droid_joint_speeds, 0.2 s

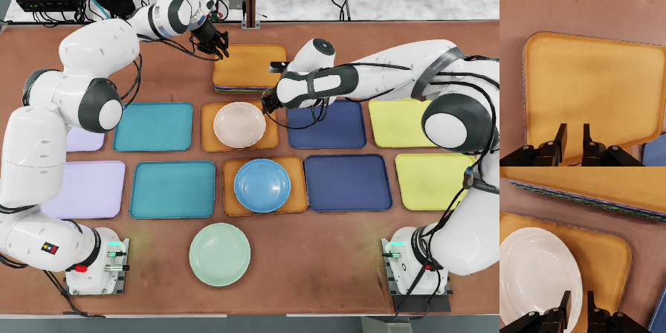R joints 26 33 15 -111 24 155 1, 497 -51 73, 1 39 -92, 29 -88 -37, 22. L joints -22 54 -4 -63 -24 124 -13, 710 116 126, 0 -43 -90, 2 -90 43, 22. Camera -102 10 1043, 36 1 -93, 0 -100 -1

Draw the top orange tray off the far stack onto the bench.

[0.36, 0.18, -0.33, 0.47, -0.95, -0.31, -0.25, 0.75, 0.00, 0.00, 0.00, 0.00, 0.00, 0.00, 0.00, 0.75]
